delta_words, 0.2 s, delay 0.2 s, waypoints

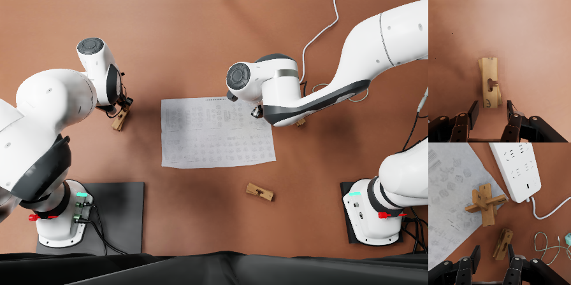R 212 972 484, 42 88 22, 50 -42 76, 46. L -340 1037 503, -5 100 -2, -90 -4 43, 46. Camera 1102, 1 94 33, 100 -1 0

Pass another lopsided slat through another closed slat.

R right 60 down 5 away 5 tipnear 4 cw 10 tipleft 15 L right 10 up 1 away 5 tipaway 1 cw 1 tipright 2 open 1
